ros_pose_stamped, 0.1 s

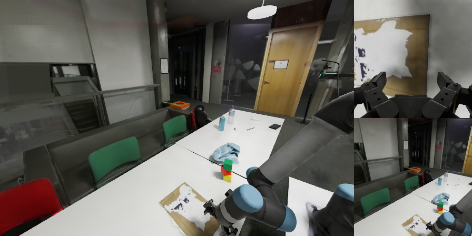R 420 318 67, 37 -5 -93, -92 13 -38, 85. Camera 289 706 720, 61 -71 -36, -76 -65 -2
pose: {position: {x: 0.4196, y: 0.3176, z: 0.0674}, orientation: {x: -0.645, y: 0.740, z: -0.145, w: 0.125}}
gripper: {position: 0.0848}

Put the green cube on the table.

pose: {position: {x: 0.4223, y: 0.3144, z: 0.0683}, orientation: {x: -0.646, y: 0.739, z: -0.146, w: 0.124}}
gripper: {position: 0.0850}
